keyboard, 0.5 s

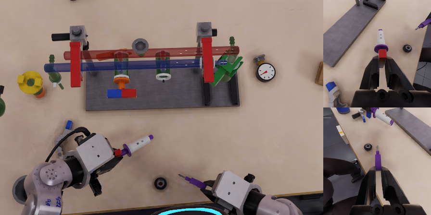R 90 878 91, -72 60 35, 44 1 90, 11. L -90 861 153, 65 66 38, 51 -1 -86, 11. Camera 927, 0 96 28, 100 0 0

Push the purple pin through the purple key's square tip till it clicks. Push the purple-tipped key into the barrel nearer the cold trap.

R> x11 L> d20 f3 w2 i5 q20 l20 x11
